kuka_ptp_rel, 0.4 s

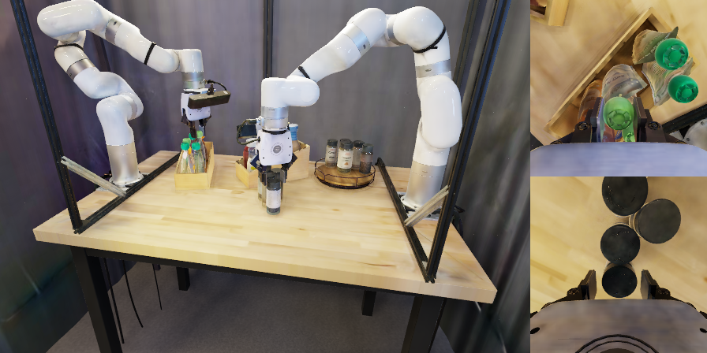R joints -9 15 25 61 -10 47 82, -132 -58 115, 0 0 -100, 50 -86 -1, 56. L joints -3 -39 21 25 14 61 41, 98 272 185, 0 -1 -100, -84 54 -1, 30. Camera -1010 -186 502, 91 16 -39, 17 -98 0

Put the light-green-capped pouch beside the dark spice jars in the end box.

R: PTP_REL {A1 0.12, A2 0.54, A3 -0.20, A4 -0.14, A5 -0.32, A6 -0.59, A7 0.19}
R: GRIP(53.4)
L: PTP_REL {A1 -0.29, A2 3.01, A3 1.37, A4 -2.22, A5 0.61, A6 -5.68, A7 -0.04}
L: GRIP(0.0)
